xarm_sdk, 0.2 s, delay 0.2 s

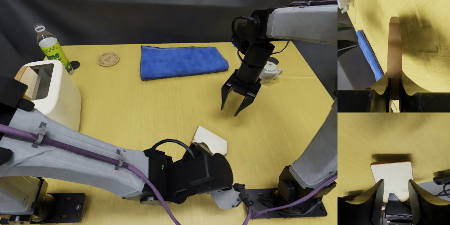R 254 -205 102, -18 13 -98, -58 -81 0, 39. L 133 -111 82, 55 -60 -58, -44 38 -81, 8. Camera -81 -9 557, 58 -1 -82, -2 -100 0
right.set_servo_cartesian([254.0, -205.4, 102.4, -180.0, 12.5, -35.7])
right.set_gripper_position(385)
left.set_servo_cartesian([132.5, -111.4, 82.3, -125.6, -3.1, -135.5])
left.set_gripper_position(73)

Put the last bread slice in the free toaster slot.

right.set_servo_cartesian([253.9, -205.2, 102.5, -179.9, 12.5, -35.7])
right.set_gripper_position(390)
left.set_servo_cartesian([128.8, -125.1, 118.1, -121.4, -7.3, -135.9])
left.set_gripper_position(33)
